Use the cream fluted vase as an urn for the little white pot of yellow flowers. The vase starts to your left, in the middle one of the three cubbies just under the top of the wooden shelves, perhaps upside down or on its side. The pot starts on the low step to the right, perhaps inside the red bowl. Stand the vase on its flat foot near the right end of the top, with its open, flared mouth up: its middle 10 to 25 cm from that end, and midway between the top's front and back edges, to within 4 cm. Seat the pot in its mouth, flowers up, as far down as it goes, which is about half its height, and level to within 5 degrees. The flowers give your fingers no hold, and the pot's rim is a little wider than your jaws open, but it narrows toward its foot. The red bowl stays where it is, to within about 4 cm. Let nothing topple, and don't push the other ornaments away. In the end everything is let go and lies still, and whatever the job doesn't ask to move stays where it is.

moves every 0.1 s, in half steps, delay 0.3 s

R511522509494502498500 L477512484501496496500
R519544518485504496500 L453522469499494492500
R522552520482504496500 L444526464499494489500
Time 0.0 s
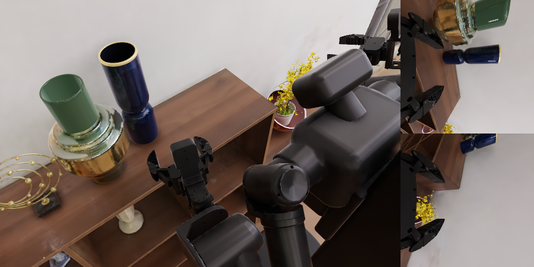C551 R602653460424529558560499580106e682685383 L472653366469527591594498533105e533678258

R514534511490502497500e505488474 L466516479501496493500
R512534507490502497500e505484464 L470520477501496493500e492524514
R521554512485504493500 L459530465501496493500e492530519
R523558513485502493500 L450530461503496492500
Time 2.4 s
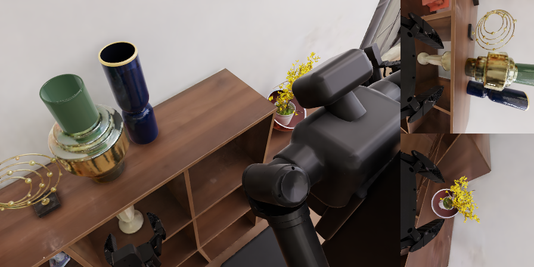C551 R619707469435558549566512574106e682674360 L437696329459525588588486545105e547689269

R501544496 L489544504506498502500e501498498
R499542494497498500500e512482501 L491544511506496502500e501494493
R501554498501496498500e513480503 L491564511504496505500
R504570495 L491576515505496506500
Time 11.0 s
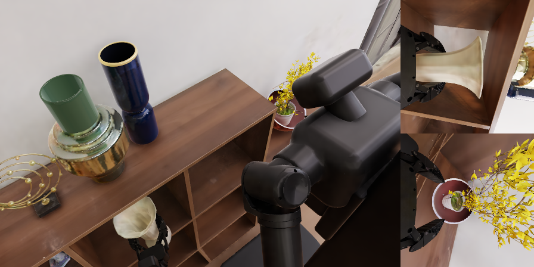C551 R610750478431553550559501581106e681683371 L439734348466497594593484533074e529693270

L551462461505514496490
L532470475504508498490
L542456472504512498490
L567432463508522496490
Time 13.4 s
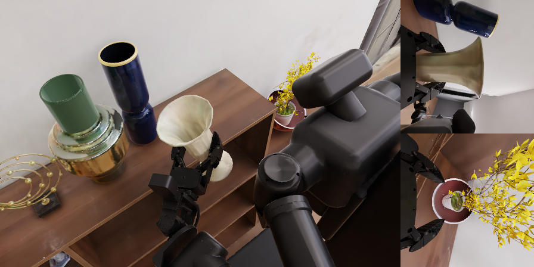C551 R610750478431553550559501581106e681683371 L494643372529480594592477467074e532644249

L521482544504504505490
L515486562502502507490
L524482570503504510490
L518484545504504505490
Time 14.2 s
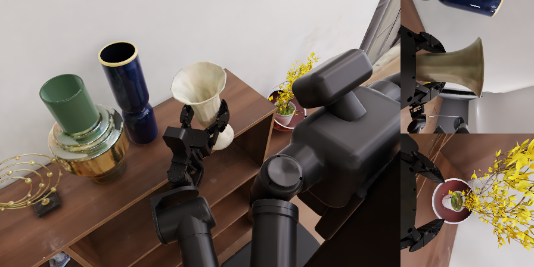C551 R610750478431553550559501581106e681683371 L499640396531482593593485466074e503650255

L514490544501500506490
L513492561498498509490
L521492570497502510490
L516492545499502507490
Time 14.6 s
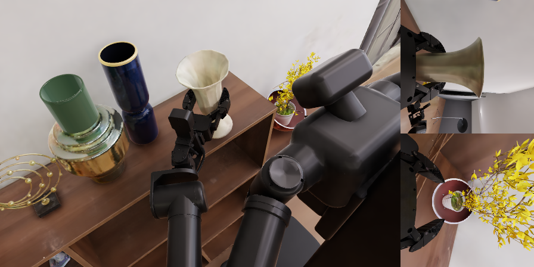C551 R610750478431553550559501581106e681683371 L500640407531486594594489468074e488649263

L514496544499500507490
L514500559497496508490
L521498567495498509490
L517494544498502506490
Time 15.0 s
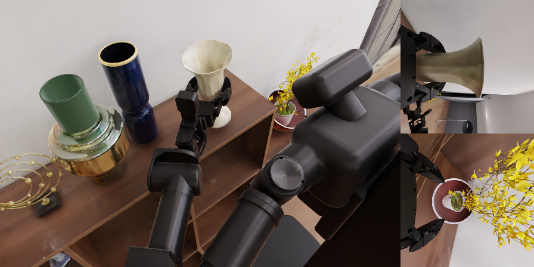C551 R610750478431553550559501581106e681683371 L502641419530491595595493469074e475646274

L515498542498500506490
L512504550497498508490
L519504548497500508490
L512500540
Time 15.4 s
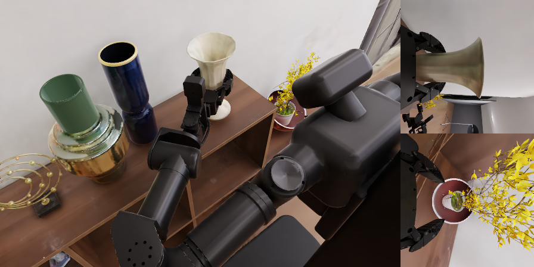C551 R610750478431553550559501581106e681683371 L504643431528497596596496472074e466642287

L512496530499500504490
L506502515
L508504503
L504508501
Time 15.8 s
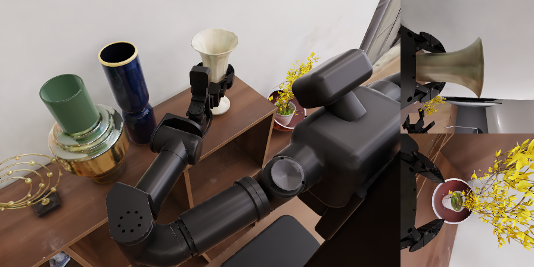C551 R610750478431553550559501581106e681683371 L506646439527501596596499473074e461639296

L506506499
L503502500
L504498498
L506500499
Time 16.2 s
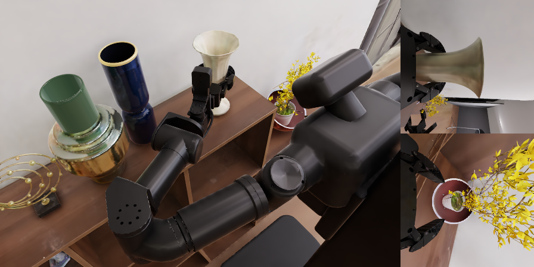C551 R610750478431553550559501581106e681683371 L506650440528502596596500472074e460639298

L506504499
L504506501
L503504500
L503504500
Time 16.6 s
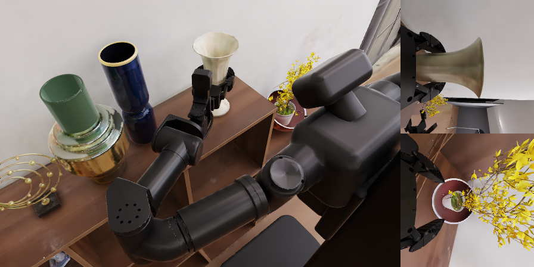C551 R610750478431553550559501581106e681683371 L506650440528500596596500472074e460639299

L504504498
L504504498
L504504498
L503504500
L503504500
L503504500
L503504500
L503504500
L503504500
L503504500
L503504500
R481514515 L503504500500500500532
R458530531500500497500 L503504500500500500532
R453530532 L502500501500500500528
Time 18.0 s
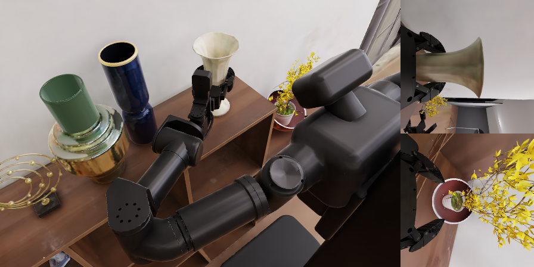C551 R610750478431553550559501581106e681685373 L506650440528500596596500473074e460640299

R454534530498500499500 L499490502503500500514
R455544531495500496500 L497492500
R462534523 L497494500
R468524521 L489492471
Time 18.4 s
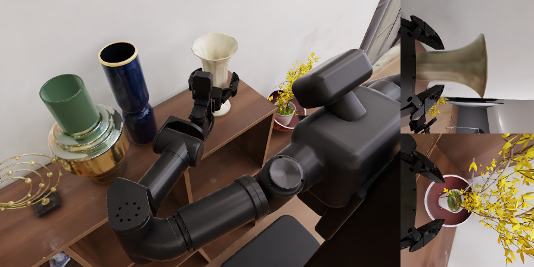C551 R603757484433555550559500580106e678689379 L507652440528501596596500472106e460640298

R472528519500500497500 L481490442
R471526521 L478490434
R474522518 L481482437
R476520517 L481476437
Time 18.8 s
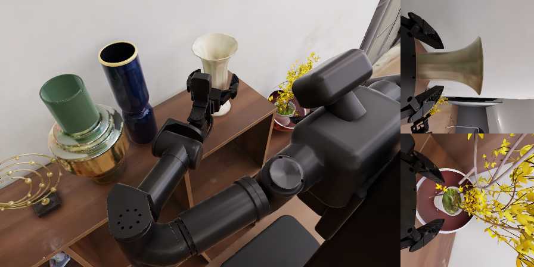C551 R596764489434557549559500581106e674695386 L505650434528500596596500472105e464641292

R478518516 L482472438
R485510509 L489482466
R491506505 L489484471
R492506507 L491486465
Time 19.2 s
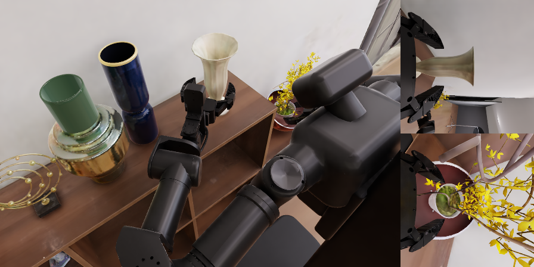C551 R591768492434557549559500581106e671698390 L501647421528500596596499472105e474645276

R491506505 L487484465
R491504505 L492486471
R492504504 L494488478
R495504504 L495490484
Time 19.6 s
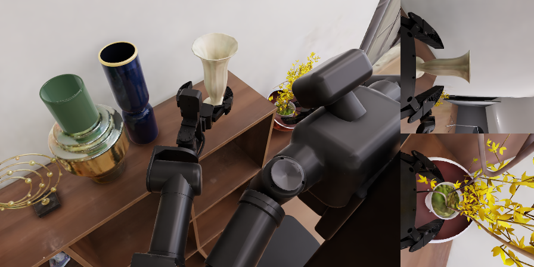C551 R590769493434557548559500581106e669699392 L499644414528500596596500472105e481648268

R496504502 L495492486
R497502500 L497494488
R495504504 L499496494
R492504504
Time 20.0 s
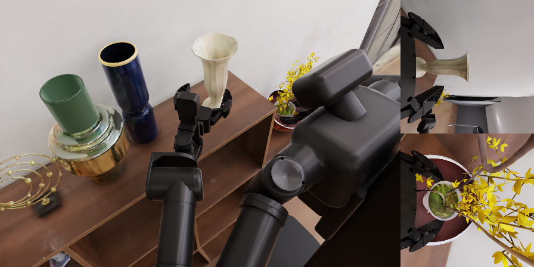C551 R588770494434557548559500581106e668700393 L498642410528500596596500472105e486649264

R491504505
R491504505
R493504502
R497502500
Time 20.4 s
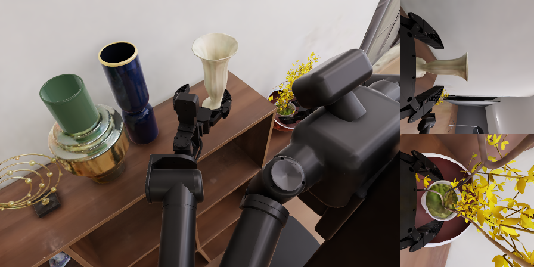C551 R587770495434557549559500581106e667700394 L498642410528500596596500472105e487650263

hold
hold
hold
R500500500498500499460
